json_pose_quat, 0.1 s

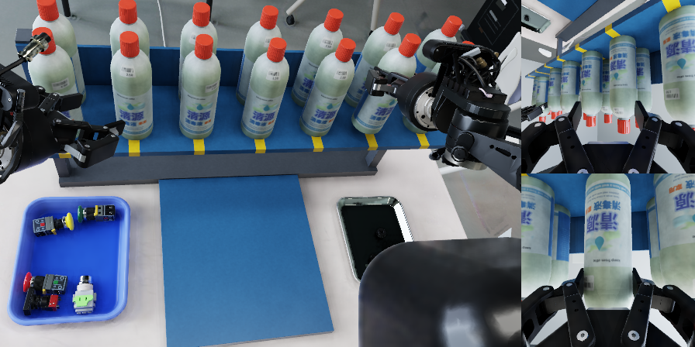R 541 -179 478, 87 -5 -49, 7 100 2, 58. L 428 284 481, 68 -54 -49, 62 78 0, 72. Camera -7 193 994, 54 -20 -82, -10 -98 17
{"right": {"position": [0.541, -0.179, 0.478], "rotation": [0.504, 0.035, 0.863, -0.010], "gripper": 0.058}, "left": {"position": [0.428, 0.284, 0.481], "rotation": [0.478, 0.283, 0.814, -0.168], "gripper": 0.072}}

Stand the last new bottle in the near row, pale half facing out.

{"right": {"position": [0.549, -0.187, 0.468], "rotation": [0.504, 0.060, 0.861, -0.035], "gripper": 0.044}, "left": {"gripper": 0.073}}
